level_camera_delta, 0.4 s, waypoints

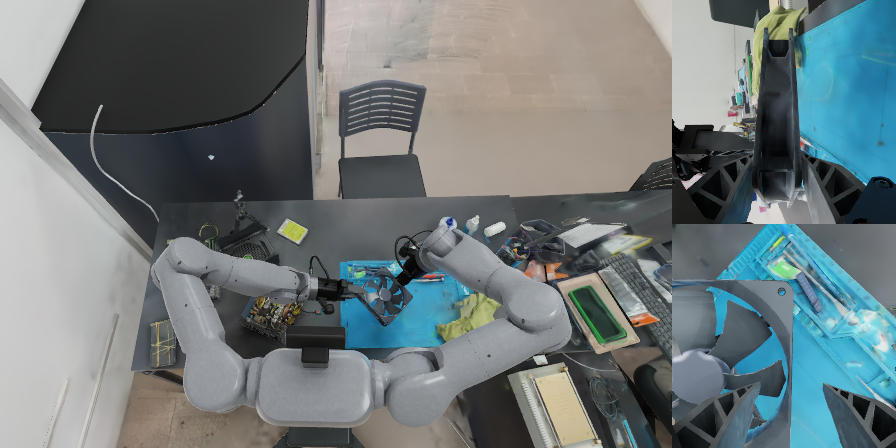R 232 1171 439, -30 95 0, 66 21 72, 41. L 109 1167 394, 96 29 2, -29 96 0, 27. Camera 1301, 2 88 47, 100 -2 0

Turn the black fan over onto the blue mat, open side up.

R495515498499500500499 L500500500500500500473
